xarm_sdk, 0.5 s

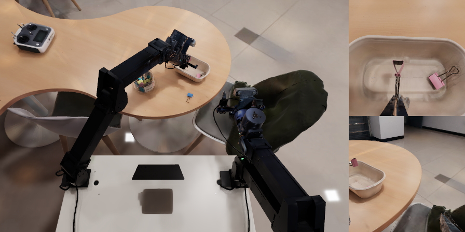R 291 -290 155, 99 4 -15, 4 -100 0, 87. L 511 -100 91, 50 -39 -78, -58 -81 4, 2. Camera -186 -33 826, 49 -2 -87, 0 -100 3
right.set_servo_cartesian([290.9, -289.9, 155.4, -178.6, -81.5, 0.9])
right.set_gripper_position(840)
left.set_servo_cartesian([510.9, -100.3, 90.9, 177.1, -39.1, -33.7])
left.set_gripper_position(17)

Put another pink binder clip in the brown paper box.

right.set_servo_cartesian([290.9, -290.0, 155.7, -178.6, -81.5, 0.9])
right.set_gripper_position(850)
left.set_servo_cartesian([515.6, -110.8, 53.7, 177.2, -36.5, -34.2])
left.set_gripper_position(1)
